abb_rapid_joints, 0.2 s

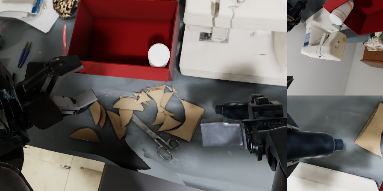R joints 53 -99 -13 -151 7 55 31, 311 -304 97, 38 1 -92, 89 25 37, 50. L joints 35 16 -14 -163 117 6 53, 276 31 310, 68 -68 -27, 37 0 93, 90. Camera 182 -169 713, 19 22 -96, 21 -96 -18
T_ROB_R: MoveAbsJ [53.3,-99.4,-12.5,-150.7,7.0,55.2,30.7], vmax, fine, tool0;
T_ROB_R: g_MoveTo 49.7;
T_ROB_L: MoveAbsJ [35.2,16.2,-13.6,-163.3,117.0,6.0,53.5], vmax, fine, tool0;
T_ROB_L: g_MoveTo 89.6;

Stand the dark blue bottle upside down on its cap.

T_ROB_R: MoveAbsJ [58.2,-109.0,-13.5,-153.3,10.3,61.8,29.0], vmax, fine, tool0;
T_ROB_R: g_MoveTo 37.4;
T_ROB_L: g_MoveTo 89.7;
